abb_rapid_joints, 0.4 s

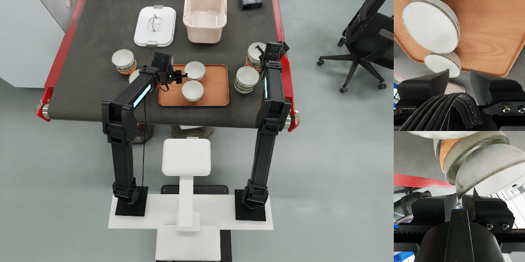R joints -8 150 134 -19 7 39, 689 -368 128, 77 -25 -59, 56 71 43, 8. L joints -13 126 103 -30 8 -15, 546 90 125, 52 -29 -80, 9 95 -29, 34. Camera -42 -40 937, 36 2 -93, 4 -100 -1
T_ROB_R: MoveAbsJ [-8.2,150.3,134.4,-18.5,7.2,39.1], vmax, fine, tool0;
T_ROB_R: g_MoveTo 8.4;
T_ROB_L: MoveAbsJ [-12.9,125.9,103.2,-29.9,8.2,-15.1], vmax, fine, tool0;
T_ROB_L: g_MoveTo 34.4;

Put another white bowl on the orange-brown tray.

T_ROB_R: MoveAbsJ [-4.0,142.6,131.5,-22.2,11.9,41.1], vmax, fine, tool0;
T_ROB_R: g_MoveTo 0.0;
T_ROB_L: MoveAbsJ [-2.1,125.1,101.3,-24.1,5.0,-19.8], vmax, fine, tool0;
T_ROB_L: g_MoveTo 35.5;
